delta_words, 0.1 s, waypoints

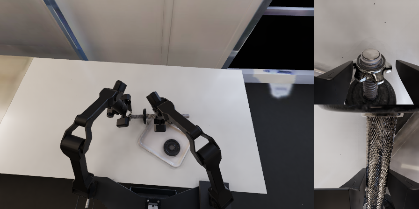R 16 870 335, -11 96 25, 3 25 -97, 20. L -142 858 335, 33 94 -4, -1 4 100, 55. Camera 914, 1 90 43, 100 -1 0

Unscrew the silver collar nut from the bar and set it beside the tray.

R near 1 tipright 1 close 20 L left 1 near 7 ccw 1 close 1
